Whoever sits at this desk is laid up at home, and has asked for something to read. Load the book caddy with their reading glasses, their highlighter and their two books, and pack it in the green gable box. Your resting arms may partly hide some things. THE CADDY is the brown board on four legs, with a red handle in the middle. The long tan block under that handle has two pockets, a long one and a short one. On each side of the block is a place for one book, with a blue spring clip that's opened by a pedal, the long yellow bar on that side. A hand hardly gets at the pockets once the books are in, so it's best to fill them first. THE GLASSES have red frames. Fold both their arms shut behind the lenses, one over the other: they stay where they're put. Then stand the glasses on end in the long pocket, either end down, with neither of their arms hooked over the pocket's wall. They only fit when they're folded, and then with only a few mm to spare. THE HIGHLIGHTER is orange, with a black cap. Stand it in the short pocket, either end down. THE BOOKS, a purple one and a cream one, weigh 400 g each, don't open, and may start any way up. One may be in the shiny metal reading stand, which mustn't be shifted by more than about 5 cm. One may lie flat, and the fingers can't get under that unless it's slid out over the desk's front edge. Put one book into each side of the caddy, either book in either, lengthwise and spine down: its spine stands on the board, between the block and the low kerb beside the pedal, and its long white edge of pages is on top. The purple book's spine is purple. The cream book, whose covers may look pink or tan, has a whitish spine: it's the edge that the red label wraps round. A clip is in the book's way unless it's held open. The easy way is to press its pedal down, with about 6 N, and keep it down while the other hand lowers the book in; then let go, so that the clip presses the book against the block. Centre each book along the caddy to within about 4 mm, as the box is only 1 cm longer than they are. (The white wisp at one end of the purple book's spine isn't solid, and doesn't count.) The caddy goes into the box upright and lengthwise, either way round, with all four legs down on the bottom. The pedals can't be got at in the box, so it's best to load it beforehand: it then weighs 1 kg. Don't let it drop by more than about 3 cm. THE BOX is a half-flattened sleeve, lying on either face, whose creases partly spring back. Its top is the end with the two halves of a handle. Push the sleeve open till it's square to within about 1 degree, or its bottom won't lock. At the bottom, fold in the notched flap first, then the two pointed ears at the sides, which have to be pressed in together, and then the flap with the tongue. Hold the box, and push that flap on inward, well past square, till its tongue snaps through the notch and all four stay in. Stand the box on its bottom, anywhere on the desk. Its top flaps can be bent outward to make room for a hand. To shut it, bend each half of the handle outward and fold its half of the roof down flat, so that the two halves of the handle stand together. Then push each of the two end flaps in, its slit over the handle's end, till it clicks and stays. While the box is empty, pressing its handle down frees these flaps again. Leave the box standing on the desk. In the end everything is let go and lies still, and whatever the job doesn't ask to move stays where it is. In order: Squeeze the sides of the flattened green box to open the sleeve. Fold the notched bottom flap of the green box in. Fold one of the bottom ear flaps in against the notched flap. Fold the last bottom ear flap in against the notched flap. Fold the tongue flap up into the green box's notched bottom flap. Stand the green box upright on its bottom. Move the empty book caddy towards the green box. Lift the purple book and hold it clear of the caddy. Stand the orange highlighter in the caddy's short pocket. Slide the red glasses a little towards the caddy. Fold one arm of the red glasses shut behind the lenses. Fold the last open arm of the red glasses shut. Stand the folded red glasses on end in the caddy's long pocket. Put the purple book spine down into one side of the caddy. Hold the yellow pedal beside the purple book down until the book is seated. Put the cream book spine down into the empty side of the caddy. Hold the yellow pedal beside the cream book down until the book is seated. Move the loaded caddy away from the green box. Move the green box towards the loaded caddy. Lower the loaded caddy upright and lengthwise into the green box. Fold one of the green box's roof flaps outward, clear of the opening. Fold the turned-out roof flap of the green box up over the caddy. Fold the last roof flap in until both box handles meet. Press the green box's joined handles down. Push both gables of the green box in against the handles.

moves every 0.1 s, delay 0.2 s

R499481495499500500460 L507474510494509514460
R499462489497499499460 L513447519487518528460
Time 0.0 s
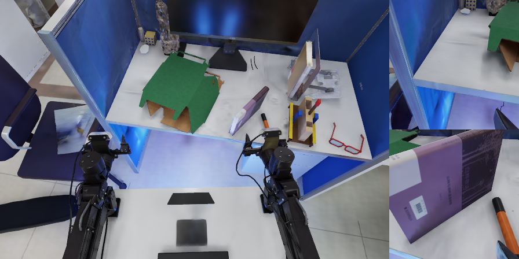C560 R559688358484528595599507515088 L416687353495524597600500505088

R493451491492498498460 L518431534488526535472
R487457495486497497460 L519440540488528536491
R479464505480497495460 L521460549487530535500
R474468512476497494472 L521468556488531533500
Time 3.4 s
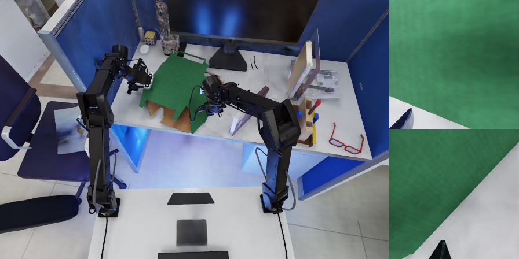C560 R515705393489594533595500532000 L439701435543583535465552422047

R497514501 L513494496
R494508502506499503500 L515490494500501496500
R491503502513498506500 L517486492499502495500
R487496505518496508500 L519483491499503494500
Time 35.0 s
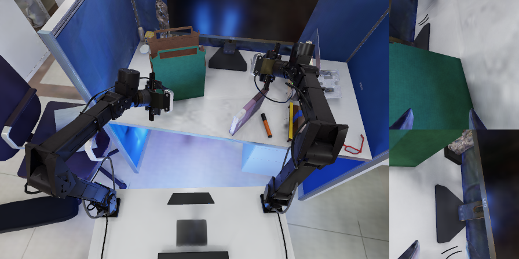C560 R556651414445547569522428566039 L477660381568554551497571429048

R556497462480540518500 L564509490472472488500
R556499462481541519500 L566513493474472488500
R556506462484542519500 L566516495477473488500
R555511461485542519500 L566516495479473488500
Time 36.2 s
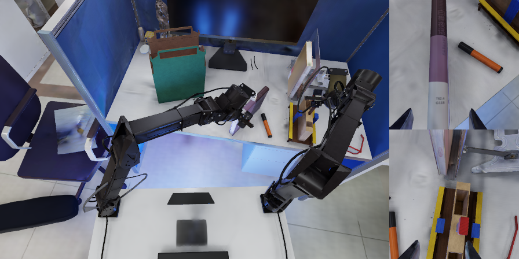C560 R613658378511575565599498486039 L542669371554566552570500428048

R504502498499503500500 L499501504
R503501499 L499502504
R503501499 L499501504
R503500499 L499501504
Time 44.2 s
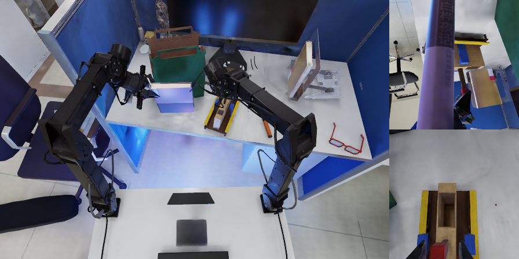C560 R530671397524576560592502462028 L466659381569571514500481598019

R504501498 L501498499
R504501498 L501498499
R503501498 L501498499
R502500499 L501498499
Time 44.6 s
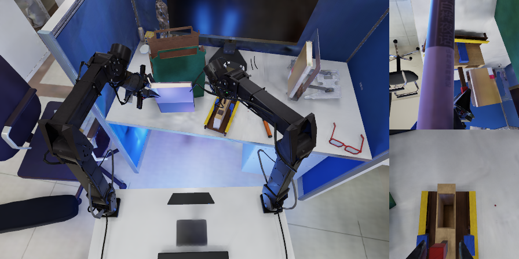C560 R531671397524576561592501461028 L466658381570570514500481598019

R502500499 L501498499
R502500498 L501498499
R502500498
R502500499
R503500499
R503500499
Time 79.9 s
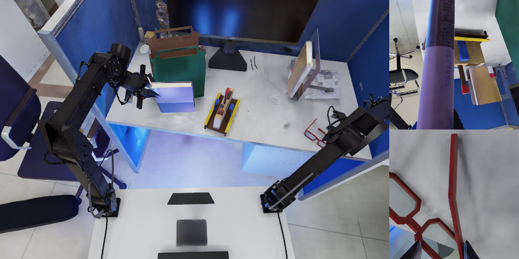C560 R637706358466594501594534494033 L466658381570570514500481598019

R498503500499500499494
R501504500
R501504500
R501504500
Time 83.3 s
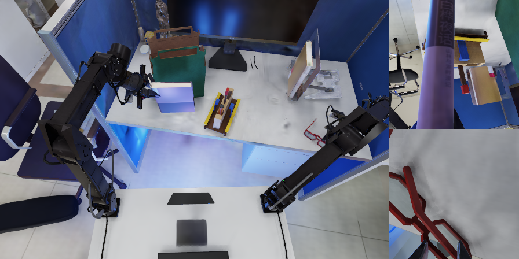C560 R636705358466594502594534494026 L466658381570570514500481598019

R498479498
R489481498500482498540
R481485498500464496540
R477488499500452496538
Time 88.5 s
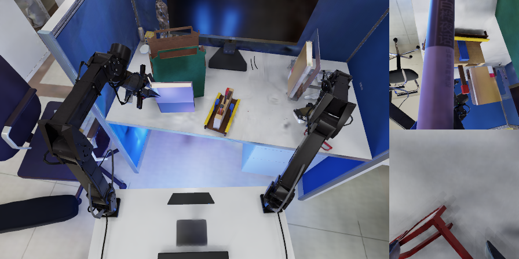C560 R627707372500594466498534594068 L466658381571570514500481598019

R503503494500500500489
R503503495500500500494
R503503494500500500487
R503502494500500499490
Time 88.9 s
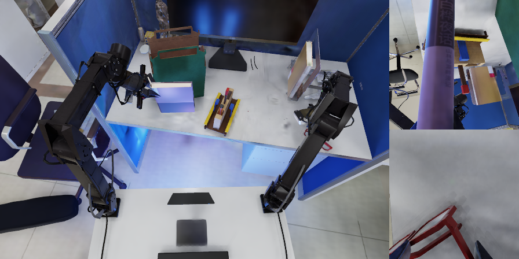C560 R627707370501594466498534594052 L466658381571570514500481598019

R503502494500500499485
R503503494499500499489
R503503494499500500484
R503503494500499500489
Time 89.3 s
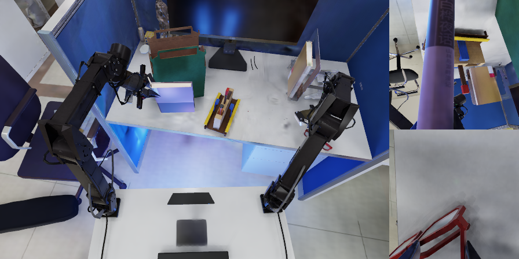C560 R627706368501594466498534594036 L466658381571570514500481598019

R503503496500499500494
R503504498
R503504499
R503504498
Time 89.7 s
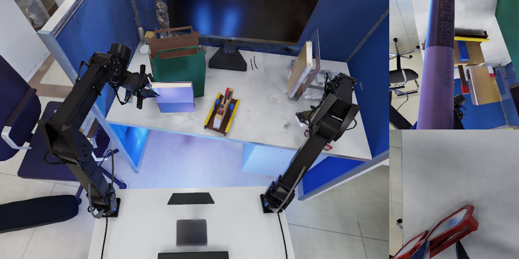C560 R628705367501594466498534594023 L466658381571570514500481598019

R503504500499500499506
R503504501499500499506
R503504501
R502504499
R502504499
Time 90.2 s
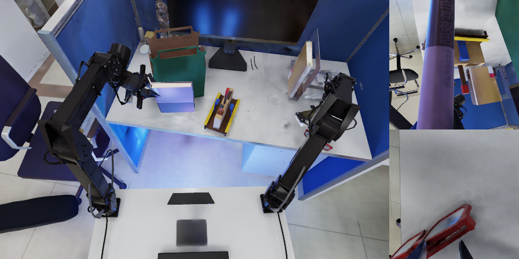C560 R628705367501594467498533594028 L466658381571570514500481598019

R502504499
R502504499
R502504498
R502504498
R502503499
R502503499
R502503499
R502503499
R502503499
R502503499
R502504499
R501498501500500500507
R501492502500500500506
R495495501499500500528
R488499498498500500525
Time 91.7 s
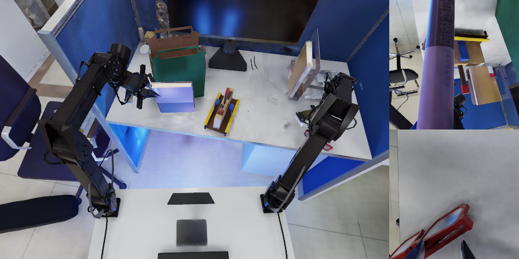C560 R628705368501594467498533594033 L466658381571570514500481598019

R489508497499500500514
R495512499
R506507506
R512500510
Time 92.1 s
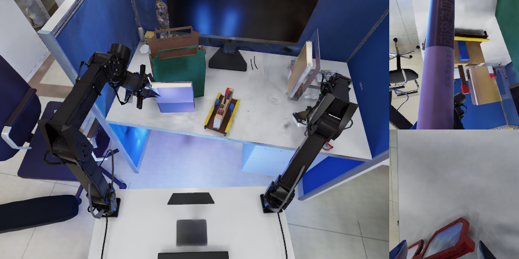C560 R625708368500594465497535594058 L466658381571570514500481598019

R512498509
R505498502
R503498501
R504497502
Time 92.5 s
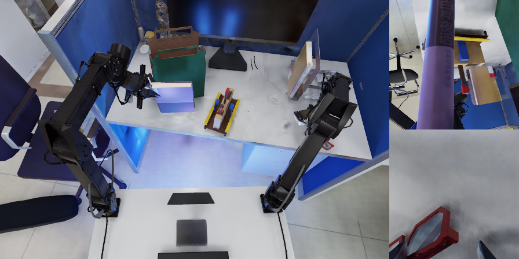C560 R629709372502594467498533594058 L466658381571570514500481598019

R505498503
R505498502
R505498502
R505497501
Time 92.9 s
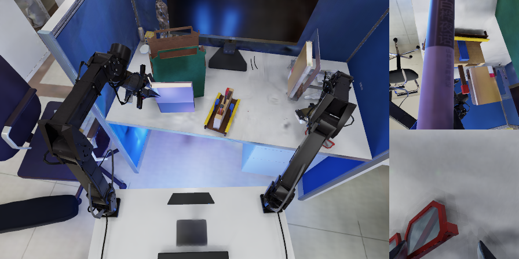C560 R631709374502594467499533594058 L466658381571570514500481598019

R503497500
R501497498
R499498497
R499498497
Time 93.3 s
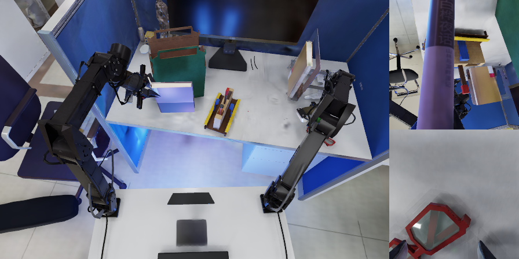C560 R633709375501594467499533594058 L466658381571570514500481598019

R499498497
R499498497
R499498497
R499498498
R499498498
R499498498
R499498498
R499498498
R500498498
R500498499
hold
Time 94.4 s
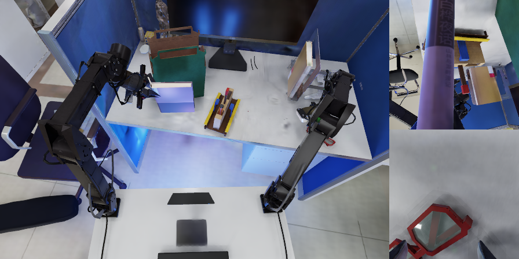C560 R632709375501594466498534594058 L466658381571570514500481598019

hold
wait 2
R501490498500506498500
R501481497501513497500
R501481495502525495500
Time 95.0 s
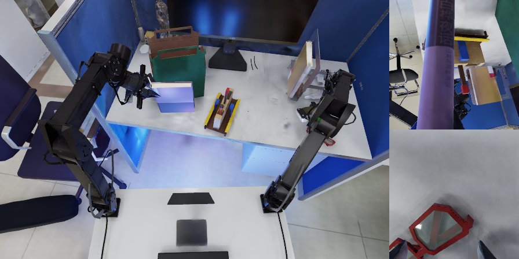C560 R632708375501594466498534594058 L466658381571570514500481598019

R502485494503533493500
R502490494504542491500
R502494494504547490500
R503497495504551490500
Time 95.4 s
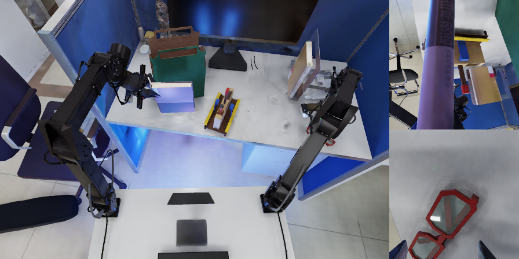C560 R633703373498595468529531590058 L466658381571570514500481598019

R504498496504552489500
R504497496504553490500
R504496496504554491500
R504497496503554492500
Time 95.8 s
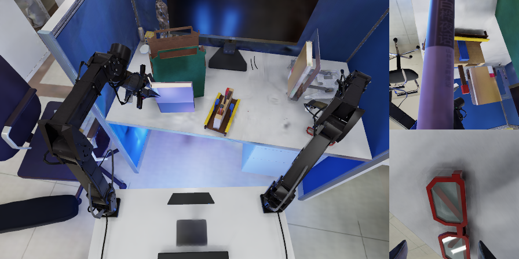C560 R634703369492596474579522557058 L466658381571570514500481598019

R505497496503555492500
R505497496502555493500
R506497497503556494500
R505497497502556495500
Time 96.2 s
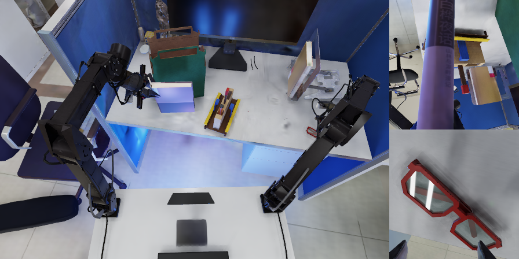C560 R636702366488598482599512496058 L466658381571570514500481598019

R506497497502555496500
R506497497502555497500
R506497497502556498500
R507497497501556499500
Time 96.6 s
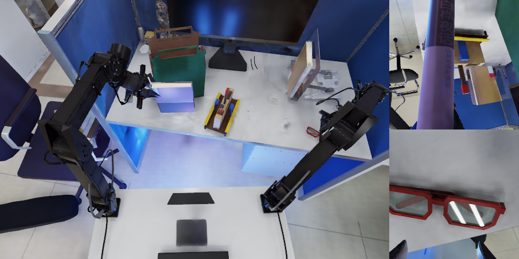C560 R637701364485598491576506435058 L466658381571570514500481598019

R507496497501555500500
R507497497501555501500
R507496497501555502500
R507496497501554503500
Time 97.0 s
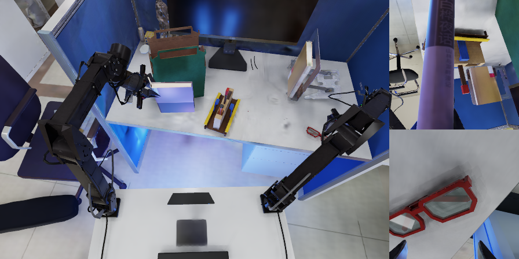C560 R639701361483598501518504402058 L466658381571570514500481598019

R507496496501553504500
R507497497501549504500
R506497497501546504500
R504497500501529502500
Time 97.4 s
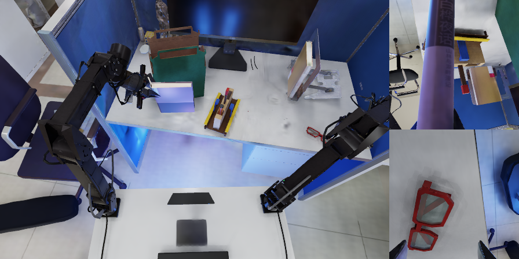C560 R641700359482598510454501411058 L466658381571570514500481598019

R504497502501513500500
R503498503502504499500
R502498503
R502498503
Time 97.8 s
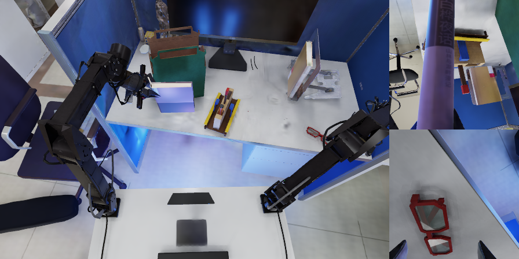C560 R642700357483597515429498430058 L466658381571570514500481598019

R502498503
R502498503
R501499502
R501499502
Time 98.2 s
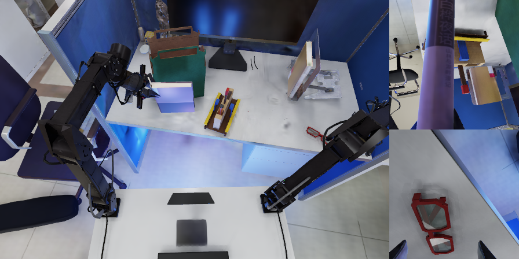C560 R642700358484597516428499430058 L466658381571570514500481598019

R501499502
R501498502
R501498502
R501498502
R501499502
R501499502
R501499501
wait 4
R501507504500498500500
R502516506500496500500
R502521506500496500500
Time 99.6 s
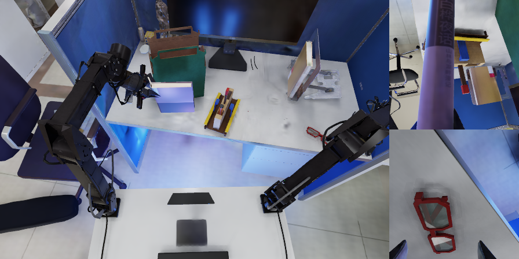C560 R643700358484597516428500431058 L466658381571570514500481598019

R502520505500496500500
R502515505500496500500
R501510503
R500509502
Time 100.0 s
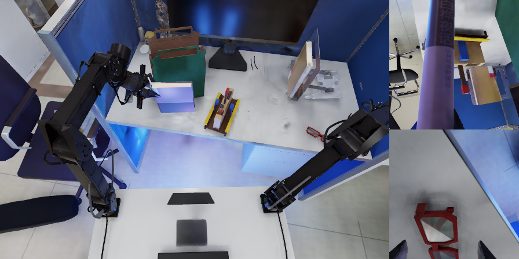C560 R643705360484597516430500428058 L466658381571570514500481598019

R501509502499498500500
R501511502
R500511502499497500500
R501510502
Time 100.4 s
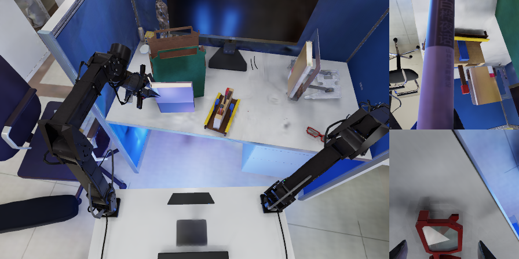C560 R643708361483597516432500427058 L466658381571570514500481598019

R501509501499497500500
R501507500499498500460
R501505499499499500460
R501503499500499500460
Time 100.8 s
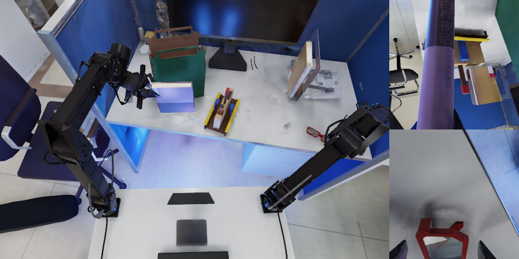C560 R643711362483597515433500425052 L466658381571570514500481598019

R501503499500499500465
R500503500499499500465
R500503500499499500465
R500503499
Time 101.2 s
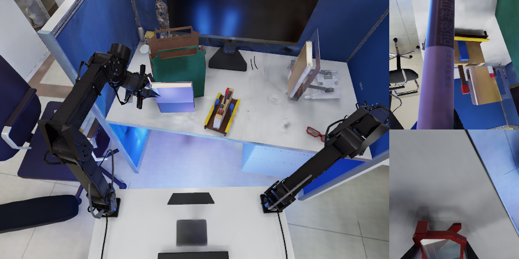C560 R643711362483597516434500425035 L466658381571570514500481598019

R500503499
R501503499
R501503499
R500503499
R500503499
R501503499
R501503499
R501503499
R500503499
R500503499
R500503499
R501503499
R501503499
R500502499
R500502499
R501503499
R500503499
R500502499
R501502499
R501502499
R500502499
R500502499
R501503499
R501502499
R495485502502496499490
R490468504504492498490
R477458511510482496490
R467457517515474495490
R454464522519465494490
R448467525522460492490
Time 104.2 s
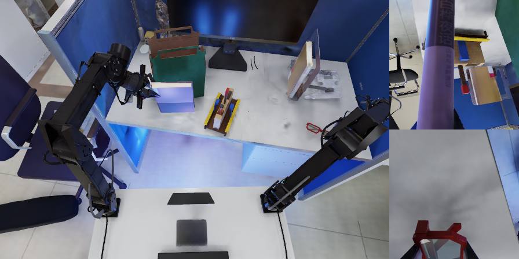C560 R638700364484597521446509416035 L466658381571570514500481598019

R446468528525457489490
R448467529527457488490
R448467528527458487490
R448467528527458487490
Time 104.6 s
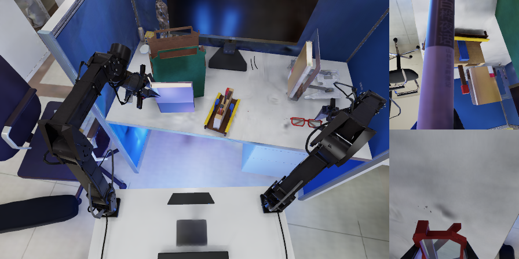C560 R618688372478590537492536407035 L466658381571570514500481598019

R447468528528459486490
R448469527529459486490
R448472527530460486490
R448475527531461487490
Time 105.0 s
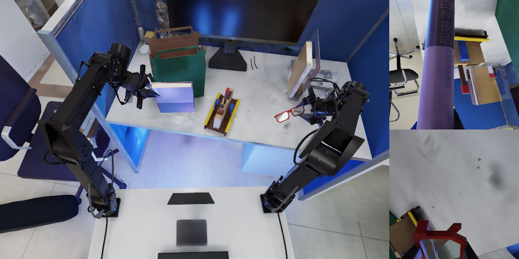C560 R598677380468580551543560433035 L466658381571570514500481598019

R448480526532462487490
R448482526533462487490
R448482526534463487490
R449482525535464488490
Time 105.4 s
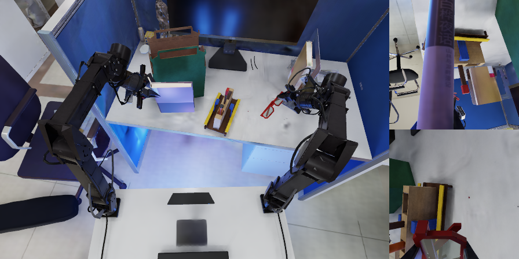C560 R578670388451565558573567486035 L466658381571570514500481598019

R450484524535466489490
R451485523535467490490
R454485521534469492490
R456485520533471493490
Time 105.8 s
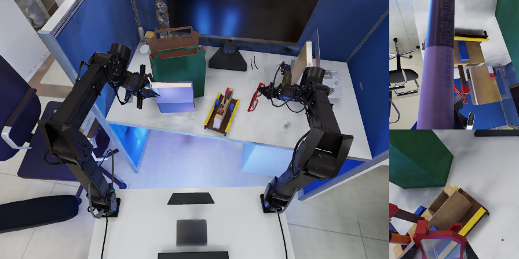C560 R559666396433550555574550544035 L466658381571570514500481598019

R460484518531474494490
R463485516529476496490
R469487513525480497490
R472488511523482498490
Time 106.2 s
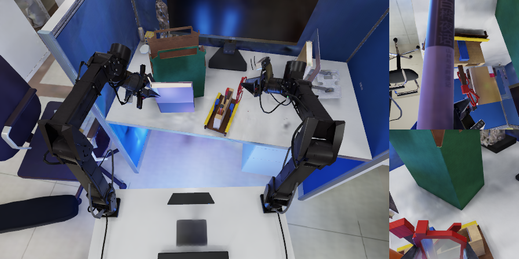C560 R543664403419537546555522580035 L466658381571570514500481598019

R483489506515488499490
R492492502509494500490
R498494500504497501490
R499495499502498501490
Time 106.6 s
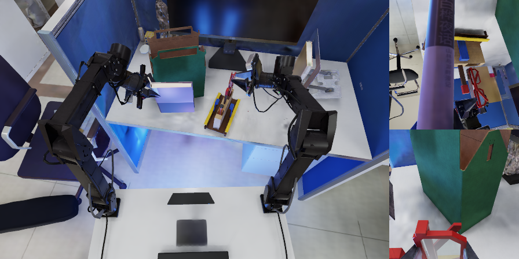C560 R534662406412530538540503591035 L466658381571570514500481598019

R498495499502498502490
R499495499
R499495499502498502490
R499496499
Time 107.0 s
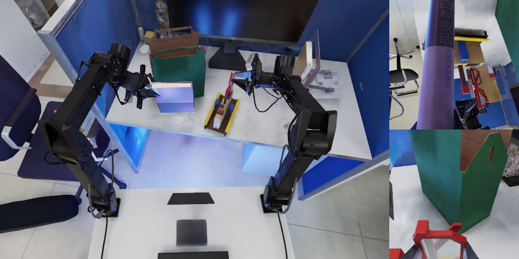C560 R534661406412530538540501592035 L466658381571570514500481598019

R499496499
R499496499
R499496499
R499496499
R499497499
R499498500
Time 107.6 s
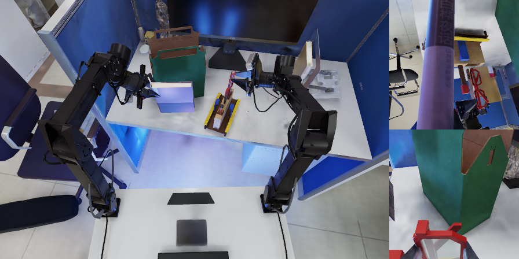C560 R534661406412529537539501592035 L466658381571570514500481598019

hold
hold
hold
R500504500499500499490
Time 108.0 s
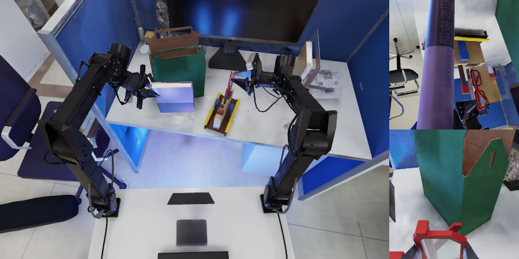C560 R534661406411528537538500592035 L466658381571570514500481598019

R500509500498500497490
R500513500498500497490
R501513500
R500512501
R500509501
R500508501
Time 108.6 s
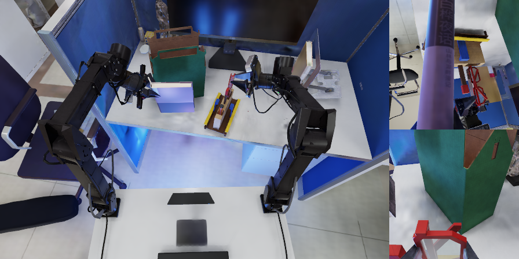C560 R534664406411530535538502593035 L466658381571570514500481598019

R500508501
R500510501
R500511501
R500508501
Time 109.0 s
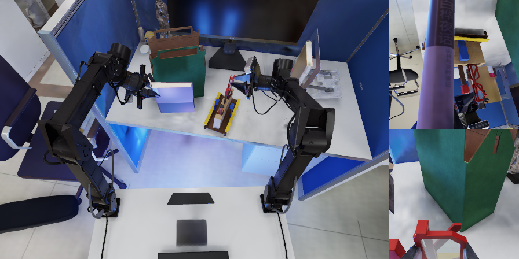C560 R534666406411530535538502593035 L466658381571570514500481598019

R500504501
R500502501
R500502501
hold
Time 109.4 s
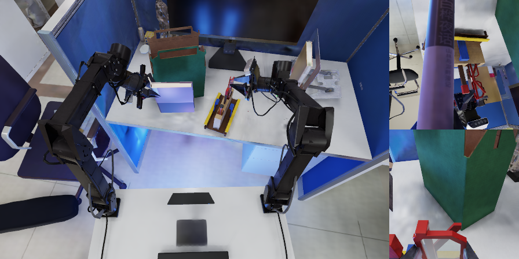C560 R534668406411530536538502593035 L466658381571570514500481598019

hold
hold
R500511500
R500521500
R500524500
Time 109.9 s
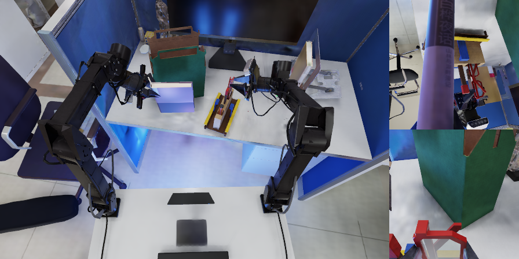C560 R534669406412530536538501592035 L466658381571570514500481598019

R500520501
R500514501
R500508501
R500507501
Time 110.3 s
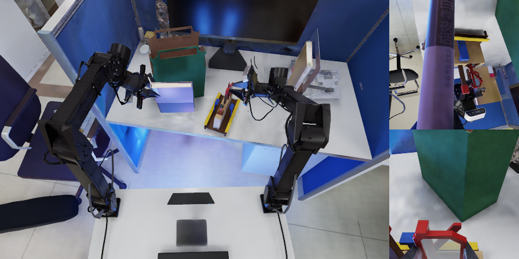C560 R534677406412531536538502592035 L466658381571570514500481598019

R500507501
R500509500
R500508500500501500490
R500508500
